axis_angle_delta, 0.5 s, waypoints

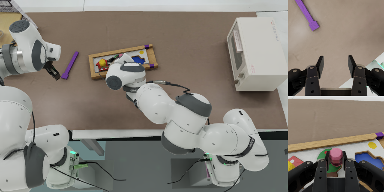R 514 109 72, 80 0 -61, 1 -100 1, 28. L 330 410 208, 1 0 -100, -73 -69 0, 49. Camera -241 -13 1200, 42 0 -91, -1 -100 0

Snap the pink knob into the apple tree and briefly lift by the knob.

right position: 0.8 1.4 0.3; rotation: 0.25 -0.92 0.32 2.4; gripper: 0.0
left position: 0.0 0.0 0.0
